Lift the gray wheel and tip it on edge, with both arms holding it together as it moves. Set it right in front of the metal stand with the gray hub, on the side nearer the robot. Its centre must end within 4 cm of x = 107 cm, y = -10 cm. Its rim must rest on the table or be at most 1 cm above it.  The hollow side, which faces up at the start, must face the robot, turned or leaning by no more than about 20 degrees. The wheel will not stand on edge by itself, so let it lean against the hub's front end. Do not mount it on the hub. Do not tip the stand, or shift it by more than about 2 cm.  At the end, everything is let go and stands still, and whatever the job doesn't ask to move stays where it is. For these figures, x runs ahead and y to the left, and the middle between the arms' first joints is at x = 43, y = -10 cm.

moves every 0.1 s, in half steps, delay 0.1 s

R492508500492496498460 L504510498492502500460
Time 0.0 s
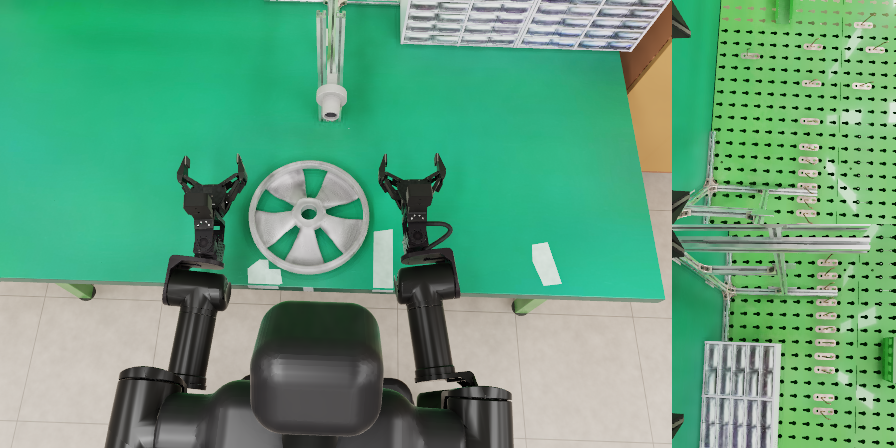C569 R547783406500498600600496500104e554780263 L436779403497490600600497502104e428781260

R484518499484494497460 L510520496484502503460
R472526497472488491463e544494506 L518530489474504503464e454494494
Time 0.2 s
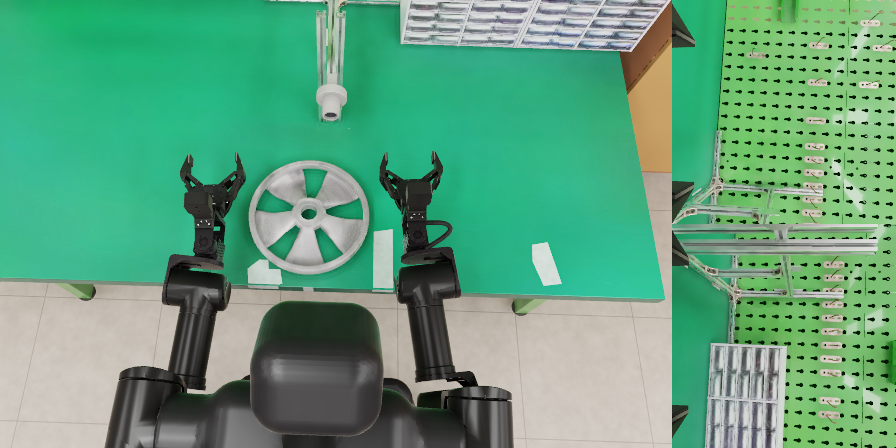C569 R546785406499503600600495502080e555780263 L437781403498495600600497502079e426780260

R462538496462484490483e559490519 L523540485466506503484e440490499
R460532498459480486495 L529544483464510508494
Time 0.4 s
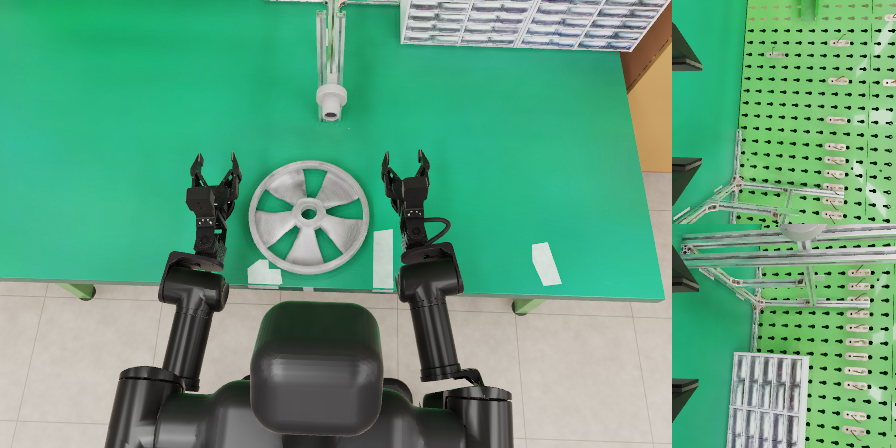C569 R542791405493519598599493508064e559779265 L439786401499509600600498501064e422780260

R456530500457480486500 L533546483462510506500
R456530502457480488500 L529546485460510504500e471490529
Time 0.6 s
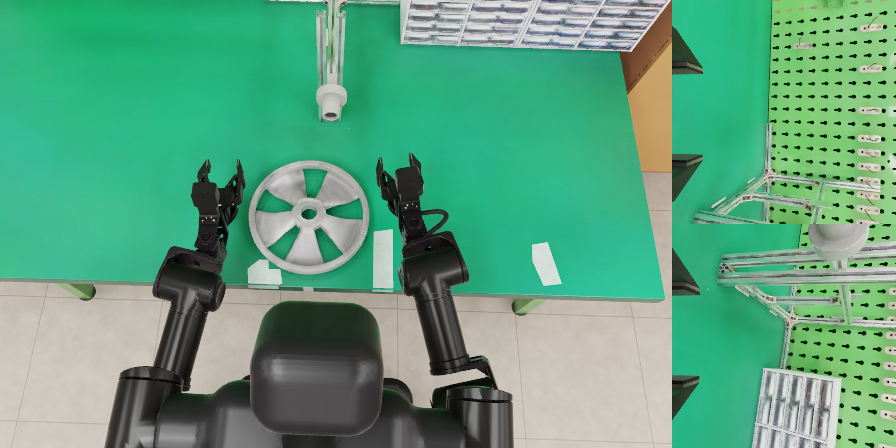C569 R538796405488536592598490517064e562777269 L442792399503524597600500497063e419779261

R454528504458480490500e528462583 L527540487460508506500e472488543
R458530506457480488500e524452595 L526540489460508508500
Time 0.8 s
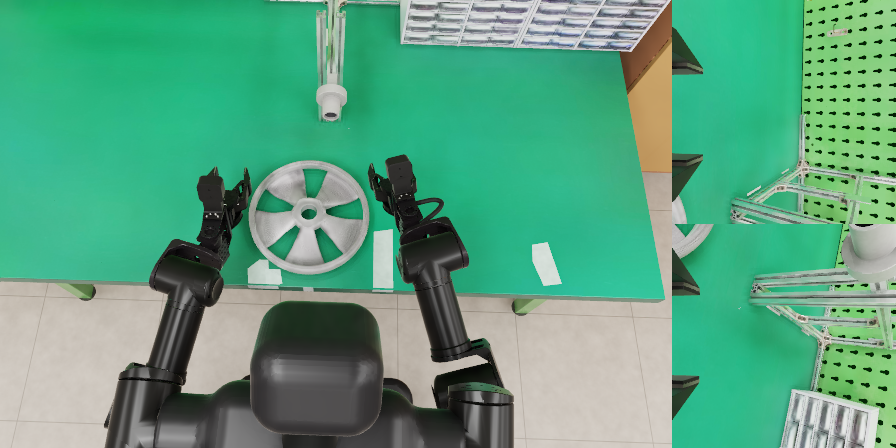C569 R532801404482552584596492526064e564774277 L444798397505539592600501495063e417778265

R466530507457480484500 L532540489462510506500
R460530508457482486500 L528540491462508504500
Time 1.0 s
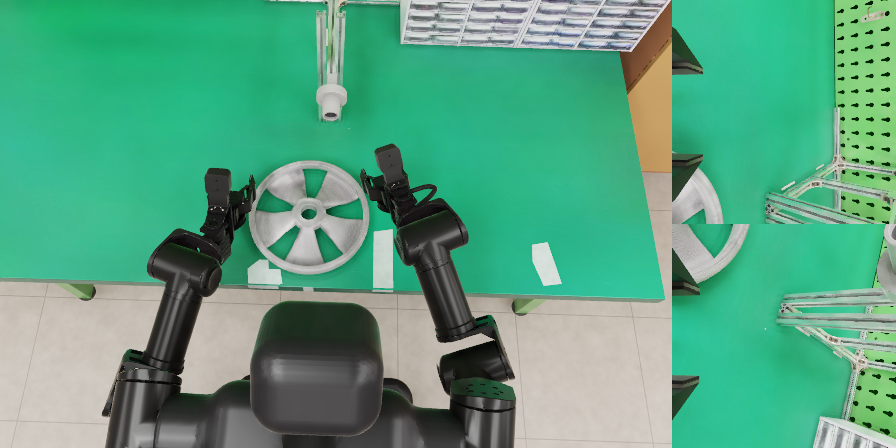C569 R529806403479566572593492534064e565769286 L448803395507553585600502490063e417777270

R454530508457482488500 L526544489460506504500
R456528508460482490500 L524538493464506504500e513480571
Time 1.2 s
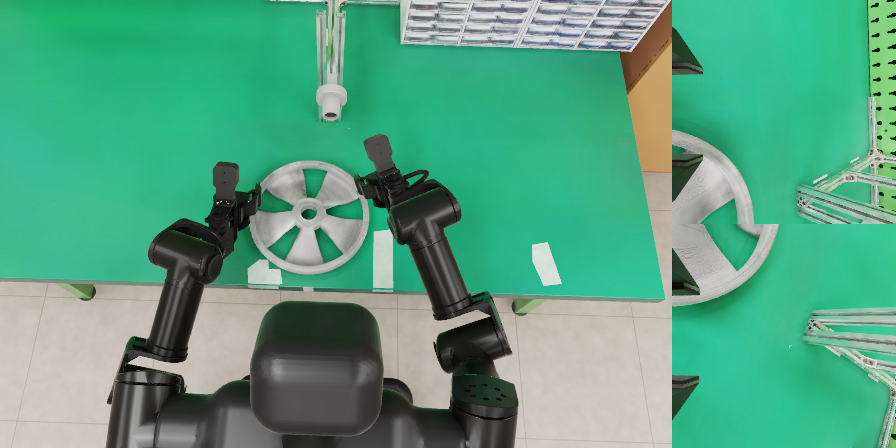C569 R523812403477580555590495544064e561760298 L452810393509568573599501487063e419775278

R462522508464482490500e466402596 L522534495466506503500e507474570
R472514507473488489500e469414573 L512526497474506505500
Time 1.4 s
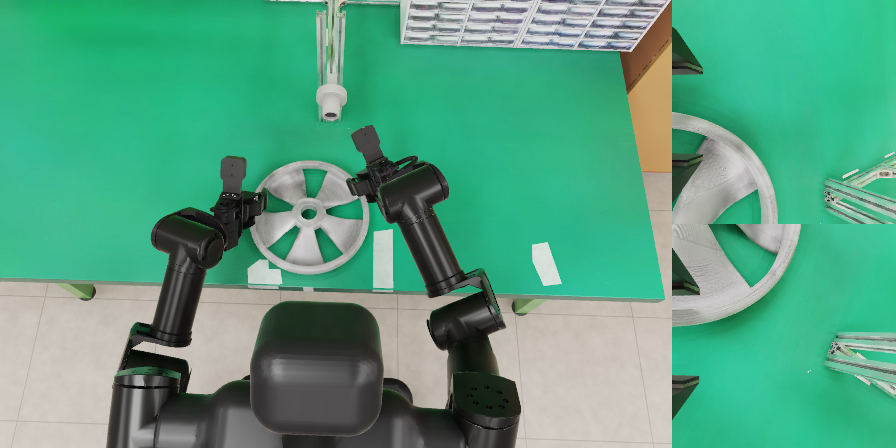C569 R519815402476586544587500549064e559754304 L453814392509575566599501485063e420774283

R491506512481492489500 L510516502482504503500
R492500508492496496500 L508508502492502500500
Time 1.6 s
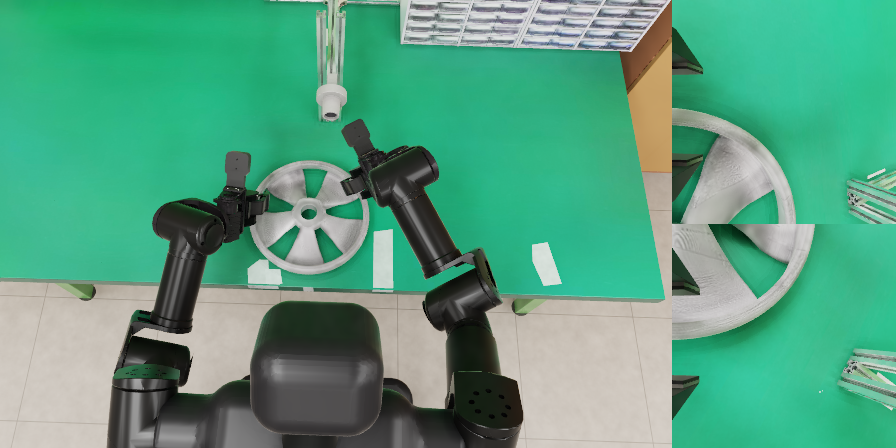C569 R518817403478590537586500551064e556747310 L454816392510579560599501483063e421772287

R498492508 L504500502e494496506
R502496504
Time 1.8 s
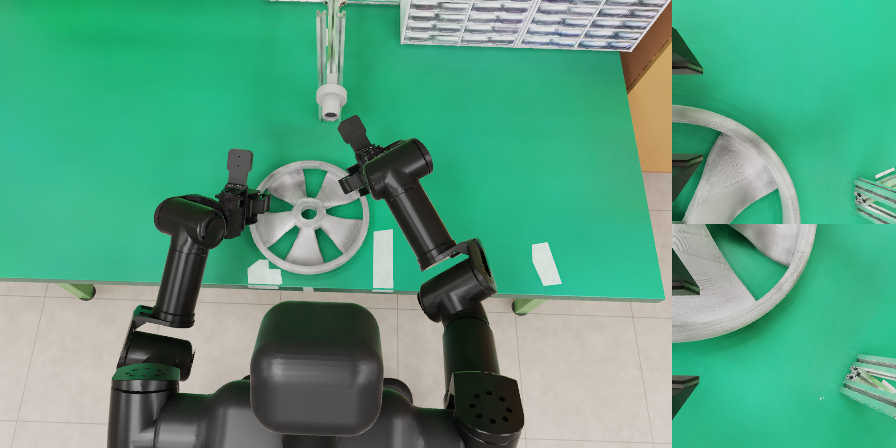C569 R518816403478590537586500551064e555745311 L455816392511580560599500483063e421771288

R500498502
hold
